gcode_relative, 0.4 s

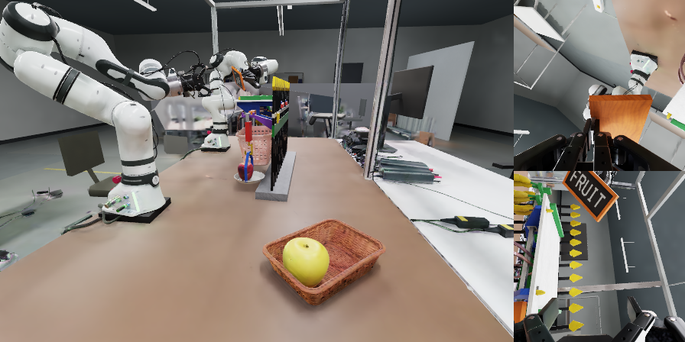R 181 -99 512, 87 46 17, -17 -6 98, 88. L 220 217 530, -57 -79 -25, 75 -37 -55, 6. Camera 556 -1301 454, -14 94 -32, 99 14 0

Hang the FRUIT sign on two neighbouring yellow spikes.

T1 G91 G1 X-2.6 Y6.6 Z11.6 A-6.0 B-4.4 C3.8 S87.8
T2 G91 G1 X-7.0 Y-42.5 Z19.5 A0.8 B7.1 C1.6 S0.1
